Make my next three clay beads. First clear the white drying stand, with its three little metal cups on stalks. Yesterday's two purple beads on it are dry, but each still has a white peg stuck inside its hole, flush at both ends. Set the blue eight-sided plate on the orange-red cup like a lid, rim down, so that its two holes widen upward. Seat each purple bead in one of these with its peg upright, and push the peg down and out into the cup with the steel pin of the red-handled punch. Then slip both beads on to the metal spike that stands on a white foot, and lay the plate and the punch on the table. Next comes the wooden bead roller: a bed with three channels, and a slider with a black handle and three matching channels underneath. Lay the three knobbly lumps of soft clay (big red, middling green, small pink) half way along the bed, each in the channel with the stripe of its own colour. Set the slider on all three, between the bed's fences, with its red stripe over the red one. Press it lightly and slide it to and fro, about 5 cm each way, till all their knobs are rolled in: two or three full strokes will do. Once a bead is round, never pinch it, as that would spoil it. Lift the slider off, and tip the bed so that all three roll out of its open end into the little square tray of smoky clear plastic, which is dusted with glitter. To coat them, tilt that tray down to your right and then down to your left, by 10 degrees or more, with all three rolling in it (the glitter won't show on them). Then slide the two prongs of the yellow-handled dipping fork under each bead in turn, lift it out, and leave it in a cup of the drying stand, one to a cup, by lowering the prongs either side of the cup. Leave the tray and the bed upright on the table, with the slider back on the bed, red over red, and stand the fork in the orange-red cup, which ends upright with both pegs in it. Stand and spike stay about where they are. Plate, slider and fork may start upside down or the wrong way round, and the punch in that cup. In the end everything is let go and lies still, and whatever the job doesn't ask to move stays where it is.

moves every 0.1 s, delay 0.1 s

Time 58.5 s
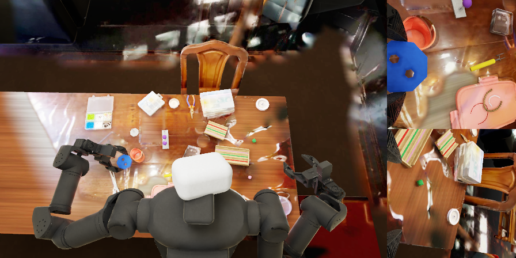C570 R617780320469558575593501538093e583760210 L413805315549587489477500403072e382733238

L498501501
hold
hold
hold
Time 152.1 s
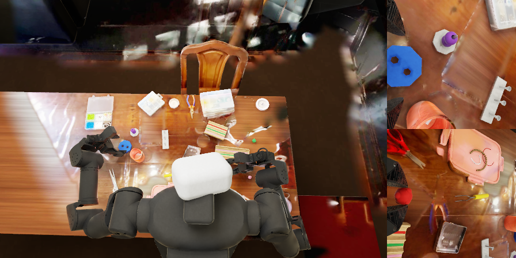C570 R539810309436576494492501600025e597763229 L402826346542587527553500415088e399756247

hold
hold
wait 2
R499500502502498499500e502500502
R498503508508492495500e505500510
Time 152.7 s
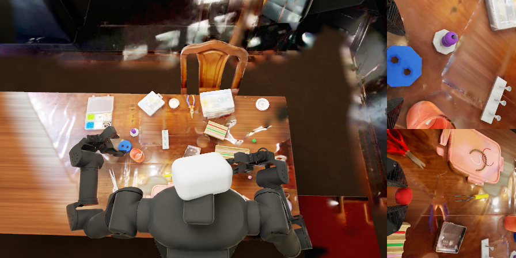C570 R539810310436577494491500600025e600763231 L402826346542587527553500415088e399756247

R497507515515484490500e509500520
R496510520520476486500e513499529
R497513522524470482500e516496536
R501514523526466479500e518493539
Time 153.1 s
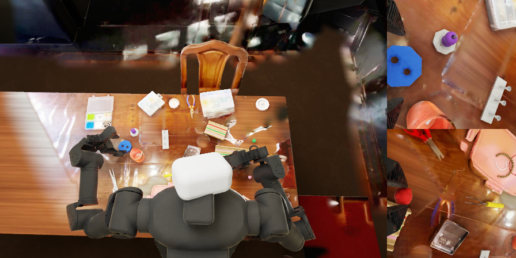C570 R538813318454589500458478588025e604762240 L402826346542587527553500415088e399756247

R506516520525463477500e519489540
R513518519523462475500e519486539
R521520516520463475500e518484536
R527518513516466476500e517483530
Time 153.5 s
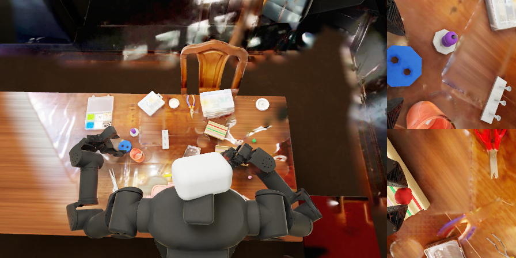C570 R542819324481597513417477550025e611758253 L402826346542587527553500415088e399756247

R530516510512471478500e514483524
R526512508508479483500e510487517
R518508505504488489500e506491510
R508504502502495496500e503496504
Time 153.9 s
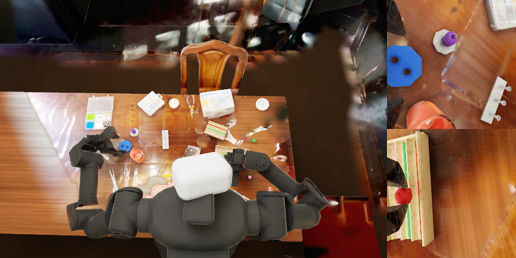C570 R553825328502597525401499512025e617752261 L402826346542587527553500415088e399756247

R502501501
hold
hold
hold
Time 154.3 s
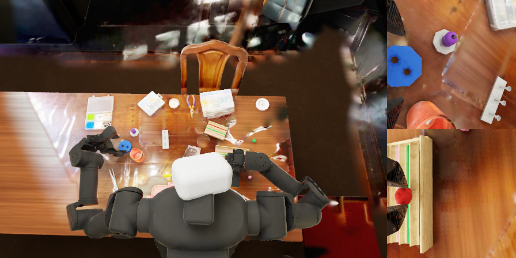C570 R553825328502597526401499511025e617751262 L402826346542587527553500415088e399756247

R501507500e499501500
R503520500e498503499
R504525499e497503499
R503516497e498502499
R501505498
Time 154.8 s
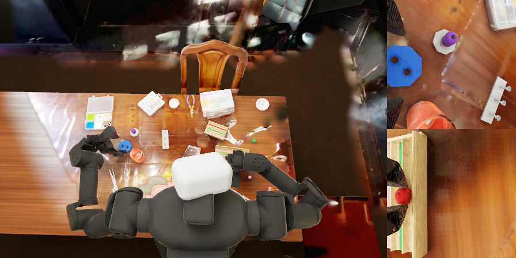C570 R554832328502596526401500510025e617752262 L402826346542587527553500415088e399756247

hold
hold
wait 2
R500501500499500500521
R500501500499500500521
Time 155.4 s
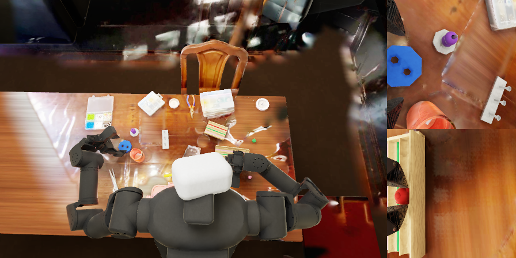C570 R554832328502597526401499511028e617752262 L402826346542587527553500415088e399756247

R500500501500500500517
R501500501500500499506
hold
hold
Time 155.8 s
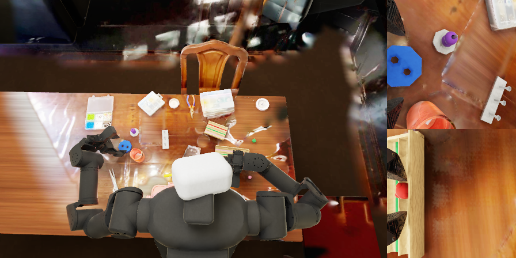C570 R554832328503597525401500511045e617752262 L402826346542587527553500415088e399756247

hold
hold
R500480500
R500460500
R503458500
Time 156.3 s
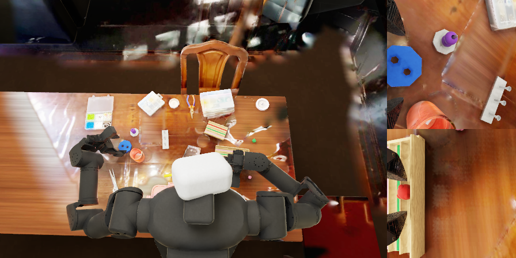C570 R554825327503597524401501511045e618750262 L402826346542587527553500415088e399756247

R509468496
R507485495
R503495498
hold
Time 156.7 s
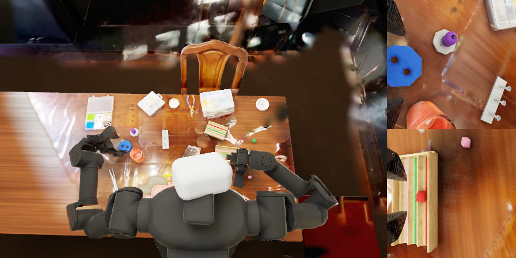C570 R557818326503597525401500511045e622746261 L402826346542587527553500415088e399756247

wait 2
R507504493498501501500e506495494
R526516475492504502500e516482485
R547525457485507502500e526466477
R558525448482509500500e529456478
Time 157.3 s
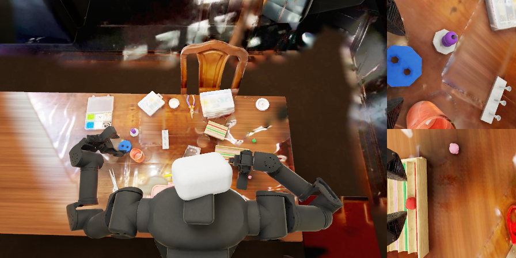C570 R565823317500599515401498515045e627739257 L402826346542587527553500415088e399756247

R552516454485508500500e524456485
R534508469491505500500e515468492
R516504487496502499500e506486497
R504502496
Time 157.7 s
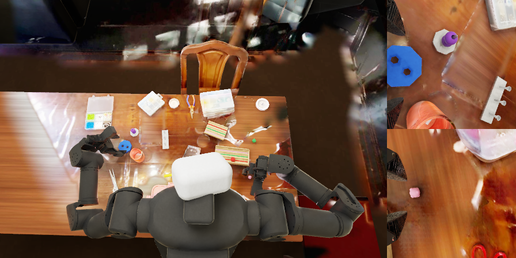C570 R579827304500600500403500523045e634727252 L402826346542587527553500415088e399756247

hold
hold
hold
R501509501e498506499
R502526501e493518497
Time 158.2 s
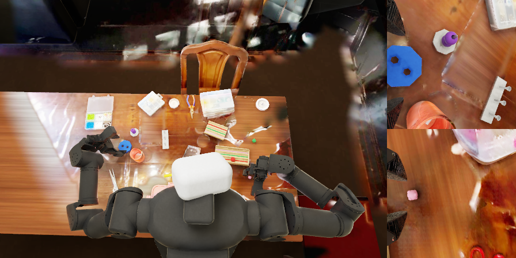C570 R579828303500600500403500523045e634728252 L402826346542587527553500415088e399756247

R500530500e491521496
R499517498e495512497
R499504500
hold
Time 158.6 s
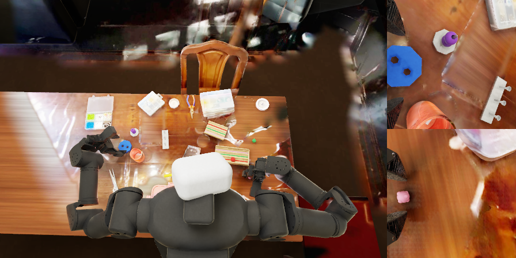C570 R579836303501600500403501523045e631733252 L402826346542587527553500415088e399756247

hold
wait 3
R499500500500500501465
R499500500500500501465
R501500500500500500473
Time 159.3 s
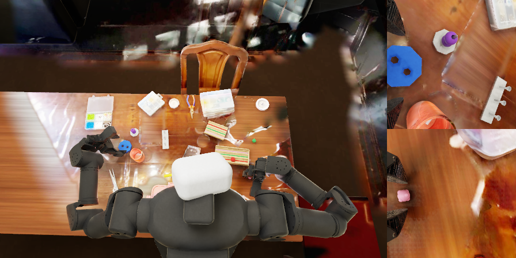C570 R579836304499600500403499523019e631733252 L402826346542587527553500415088e399756247

R501500500500500499491
R501500500500500499494
R500500500500500500494
R500500500500500500494
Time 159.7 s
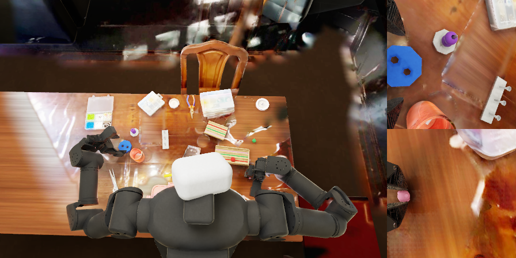C570 R579836304500600500403500523017e631732252 L402826346542587527553500415088e399756247

R501485500500500500504
R501470500
R495459510
R488457517
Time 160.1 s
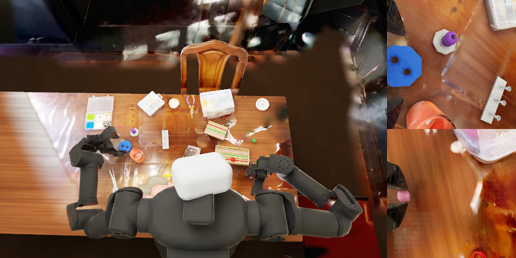C570 R579828304500600499403500524017e633729253 L402826346542587527553500415088e399756247

R484455525
R483455526
R489473518
R495490509
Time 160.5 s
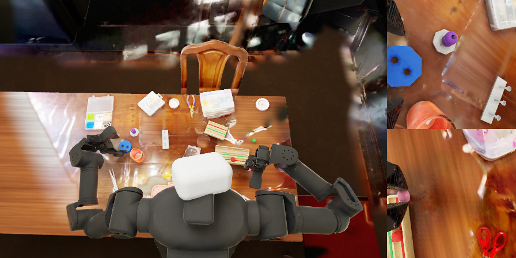C570 R574811312500600500403500523017e633729257 L402826346542587527553500415088e399756247

hold
hold
hold
R498504506502499500500e497506502
R491514522506499500500e489521506
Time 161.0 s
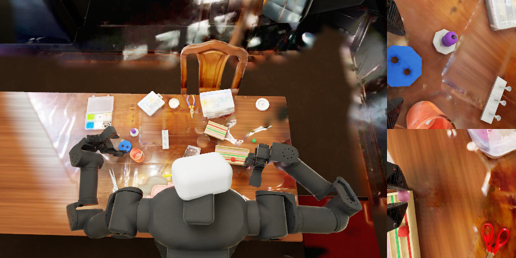C570 R573811313500600501403500522017e631732259 L402826346542587527553500415088e399756247

R480526541511498500500e478538513
R467531552513495499500e467546521
R458529554513493498500e461545528
R457521548512492498500e463535527
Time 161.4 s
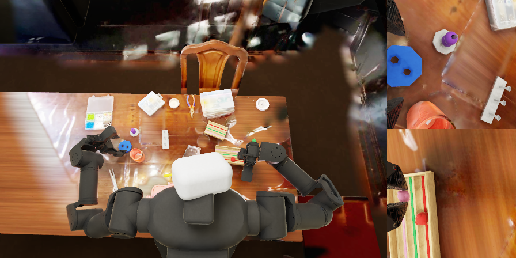C570 R563823333503598519401500516017e622744264 L402826346542587527553500415088e399756247

R469511531508494499500e475520519
R486503513503497500500e489507509
R497500504
R500500501
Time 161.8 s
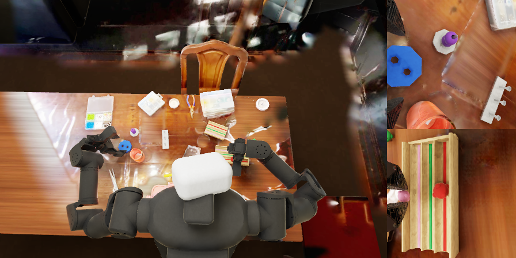C570 R556825341503597525401500511017e614752270 L402826346542587527553500415088e399756247

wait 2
R500507499e499502499
R499518498e497505496
R500522495e496506496
R500514495e498503497
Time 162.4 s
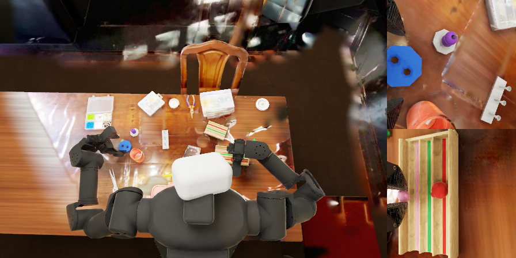C570 R556829341502596526401500510017e614752270 L402826346542587527553500415088e399756247

R500504498
hold
hold
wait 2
R500501500500500500529
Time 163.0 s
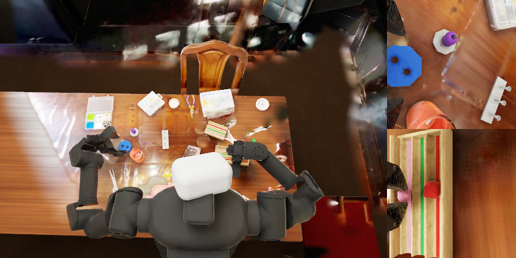C570 R555831340502597526401500510017e613753269 L402826346542587527553500415088e399756247

R500501500500500500529
R500500500500500500523
R500500500500500500509
hold
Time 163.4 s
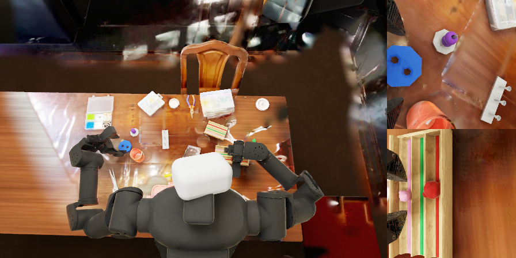C570 R556831340502597525401500510044e613753269 L402826346542587527553500415088e399756247

hold
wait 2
R500480500
R500460500
R500468505
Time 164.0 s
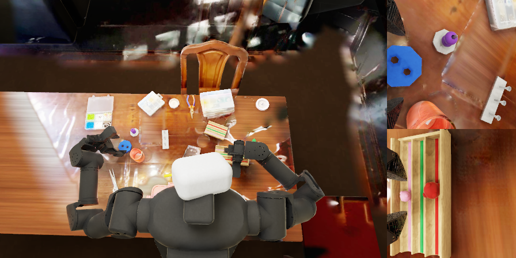C570 R555824339503597524401500511045e614752270 L402826346542587527553500415088e399756247

R500488504
hold
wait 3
R518503513500510500500e501500498
R559511537500531500500e502500495
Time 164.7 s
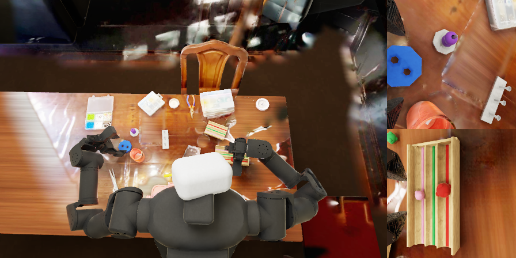C570 R557822342503597525401499515045e615751270 L402826346542587527553500415088e399756247

R596517549500547499500e503500493
R589515536500541499500e502500494
R543508513500519500500e501500497
R508504501499504501500
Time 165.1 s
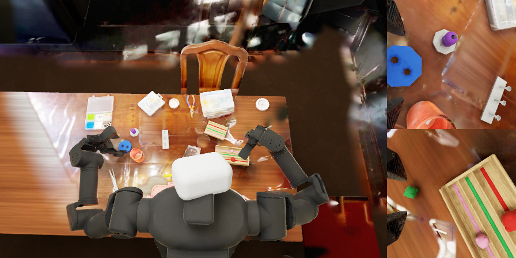C570 R586826355516596521419500559045e616751268 L402826346542587527553500415088e399756247

R499502499
hold
hold
hold
